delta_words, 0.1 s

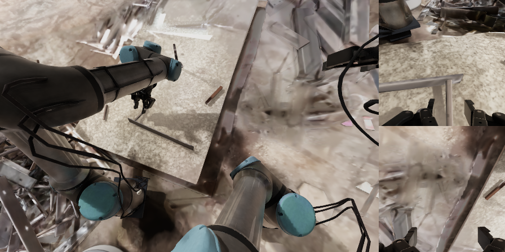R 383 335 290, 5 88 47, -100 1 8, 88. L -290 703 377, -37 74 -56, -83 0 56, 48. Camera 758, -4 93 37, 100 5 0

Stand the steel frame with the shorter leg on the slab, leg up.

L left 7 down 13 near 8 tipaway 0 close 1
